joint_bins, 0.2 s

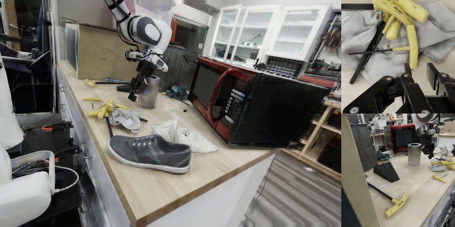R joints 2 12 -1 -123 -4 112 8, 451 -7 67, -39 -7 -92, 8 99 -11, 29. Camera 129 -654 313, 61 70 -38, 79 -59 19

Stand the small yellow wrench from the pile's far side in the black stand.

128 128 128 126 128 131 128 83
